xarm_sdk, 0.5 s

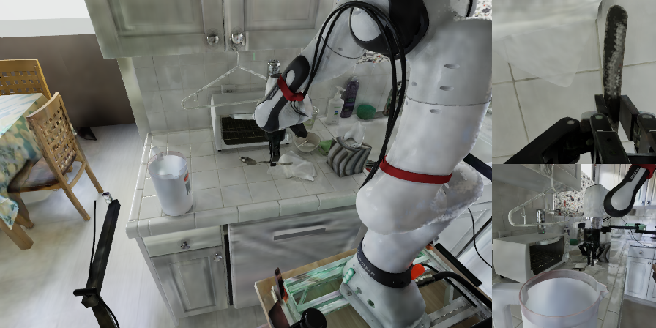R 493 68 292, -1 0 -100, -96 28 1, 14. Camera -216 437 925, 73 -26 -63, -34 -94 0
arm.set_servo_cartesian([493.3, 68.1, 291.8, 179.4, 0.0, -106.3])
arm.set_gripper_position(137)

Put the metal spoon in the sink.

arm.set_servo_cartesian([492.4, 42.7, 310.5, 179.4, 0.2, -116.3])
arm.set_gripper_position(0)
